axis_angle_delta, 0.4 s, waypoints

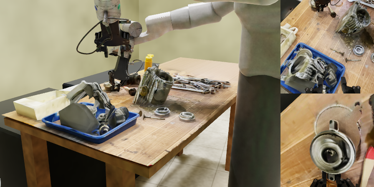R 581 -68 24, 18 24 -95, -59 -75 -30, 17. L 360 272 242, 31 -59 -74, -88 -47 1, 36. Camera -85 950 373, 45 -84 -30, -88 -47 0

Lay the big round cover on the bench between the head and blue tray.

right position: -1.8 3.1 2.2; rotation: -0.90 0.39 -0.20 1.0; gripper: 0.0
left position: 0.0 0.0 0.0; rotation: 0.89 -0.32 -0.33 0.1; gripper: 3.6
